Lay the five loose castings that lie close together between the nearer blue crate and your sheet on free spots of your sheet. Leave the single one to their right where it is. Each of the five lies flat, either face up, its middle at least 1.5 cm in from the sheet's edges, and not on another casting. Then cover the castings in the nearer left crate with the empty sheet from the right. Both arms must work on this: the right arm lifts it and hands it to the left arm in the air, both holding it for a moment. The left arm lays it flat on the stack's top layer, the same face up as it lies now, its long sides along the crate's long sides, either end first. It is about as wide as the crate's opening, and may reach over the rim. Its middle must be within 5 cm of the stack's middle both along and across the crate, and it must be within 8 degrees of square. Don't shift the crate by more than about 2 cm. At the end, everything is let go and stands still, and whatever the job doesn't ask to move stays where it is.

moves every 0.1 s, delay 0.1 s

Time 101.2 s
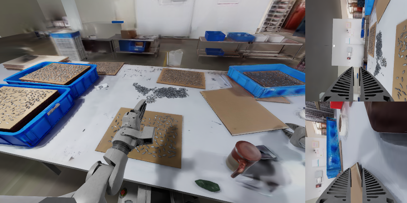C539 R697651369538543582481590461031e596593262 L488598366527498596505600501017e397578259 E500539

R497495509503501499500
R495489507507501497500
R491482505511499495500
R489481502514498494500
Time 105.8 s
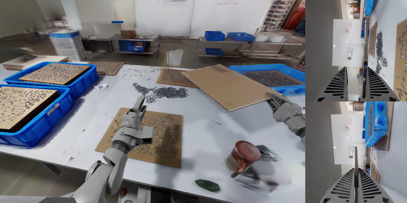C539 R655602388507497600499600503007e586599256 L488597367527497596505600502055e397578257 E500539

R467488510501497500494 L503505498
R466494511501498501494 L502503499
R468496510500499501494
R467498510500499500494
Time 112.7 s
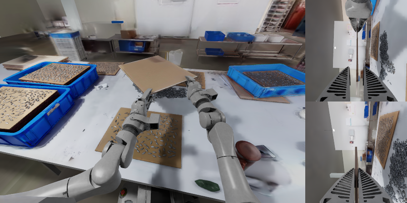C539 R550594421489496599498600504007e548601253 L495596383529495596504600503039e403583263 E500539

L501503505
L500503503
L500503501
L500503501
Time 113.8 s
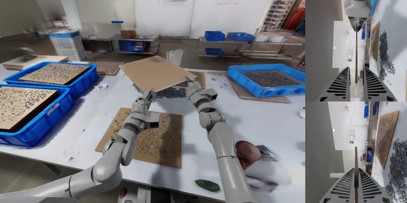C539 R550594421489496599498600504007e548601253 L496597384529496596505600503039e404583264 E500539

L500500500500501500460
L500500500500501500460
L500498500500500500480
L501499499500500500494
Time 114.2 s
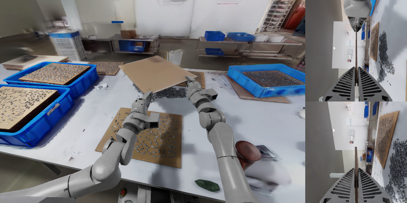C539 R550594421489496599498600504007e548601253 L496597385530497595504600502006e403583264 E500539

L500499499500500500494
L500499499500500500494
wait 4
R500500501500499500538
R500500501500499500538
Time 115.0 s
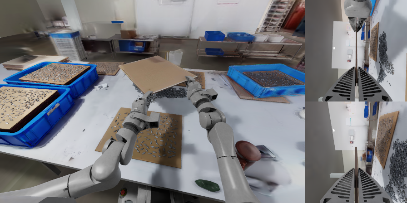C539 R550594421489496599498600504012e549601253 L496597384530497595505600502006e403583264 E500539

R499501501500499499528
R498502500500500499505
R499502500
R499502500
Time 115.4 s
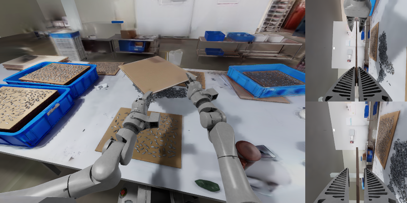C539 R550594422489495599498600504043e549601252 L496597384530497595505600502006e403583264 E500539

R498502500
R500503486 L490500499501498500494
R501503472 L479500497501497500494
R502506465 L468500496500496500494
R502507465 L465503495499495500494
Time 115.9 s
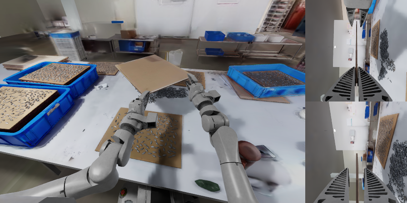C539 R551593415489495599498600505043e549602247 L490596384527496596504600503006e401581262 E500539

R505507468 L464503494500494500494
R506506470 L464503493500495500494
R509505475 L463504493499495501494
R511504478 L463504493499495501494
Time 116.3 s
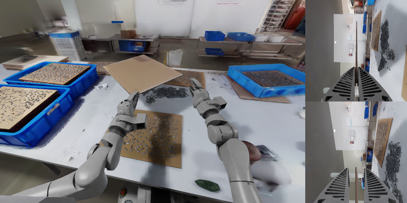C539 R554594403489495599498600504043e550602235 L476596382520495598504600504006e396577257 E500539

R512504482 L464504494500495500494
R512503485 L464504493500495500494e490489483
R510503488 L464505493499495500494
R509502489 L466507491498495500494
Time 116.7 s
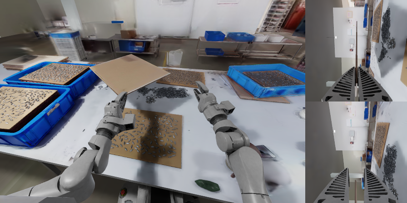C539 R559595396489496599498600504043e552602229 L460595380513494599503600505006e391571252 E500539

R507502491 L466505492499495501494
R505502492 L464504493500495501494
R503501494 L465505493499495500494
R503501495 L466506492499495500494
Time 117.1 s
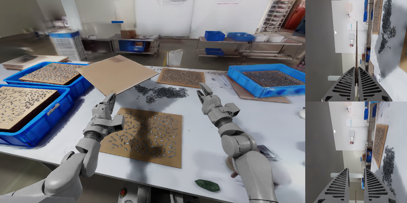C539 R563595393489496599498600504043e554602226 L446595378505494600502600506006e387565247 E500539

R501501497 L466505492499495500494
L465506492499495500494
L465506492499495500494
L466507492499495500494
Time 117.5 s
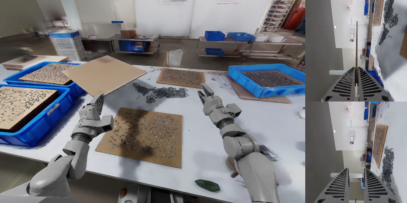C539 R564595392489496599498600504043e555602225 L431594376498493600501600507006e384559242 E500539

L466508492499495500494e498492481
L465508492499495500494e498493480
L464508491499495500494
L464508491499495500494
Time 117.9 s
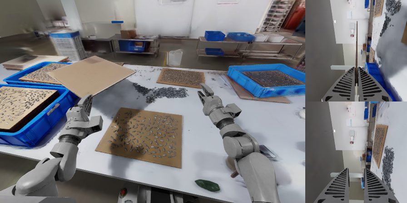C539 R563595392489496599498600504043e555602225 L417594373491493599500600507006e383556236 E500539

L465508491498495500494
L465508491498495499494
L465508490499494499494
L464509490499494499494
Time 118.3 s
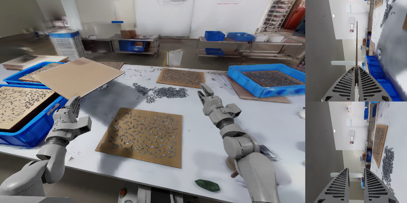C539 R563595392489496599498600504043e555602225 L403595371483493598499600507006e382552230 E500539

L463507491499494499494
L463507490499494499494
L463507490499494499494
L463506490500493500494
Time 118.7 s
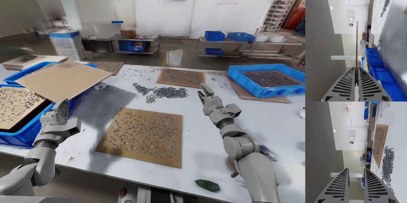C539 R563595392489496599498600504043e555602225 L389596367475494597498600506006e382551225 E500539

L463506490500493500494e504504487
L462505491500494499494
L463504491500494499494
L464507490499494499494
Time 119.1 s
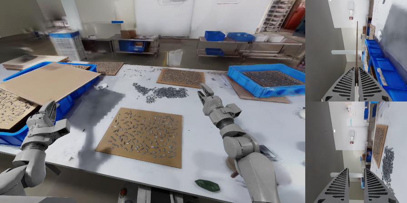C539 R563595392489496599498600504043e555602225 L374597364467493594498600507006e383552220 E500539

L463506491499494499494
L463506491499494499494
L463506491499493499494
L463506491499493499494
